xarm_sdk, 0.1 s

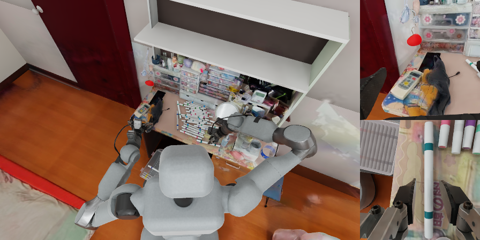R 447 -203 41, 10 33 -94, 95 -31 0, 31. L 545 220 212, 96 -12 -23, -12 -99 0, 100. Camera -182 31 1235, 56 -3 -83, -3 -100 2
right.set_servo_cartesian([447.3, -203.4, 41.1, -179.8, -20.0, 72.1])
right.set_gripper_position(263)
left.set_servo_cartesian([545.3, 220.1, 212.3, 179.6, -76.5, -6.7])
left.set_gripper_position(850)

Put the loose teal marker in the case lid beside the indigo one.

right.set_servo_cartesian([449.5, -202.9, 42.9, -180.1, -20.1, 72.3])
right.set_gripper_position(268)
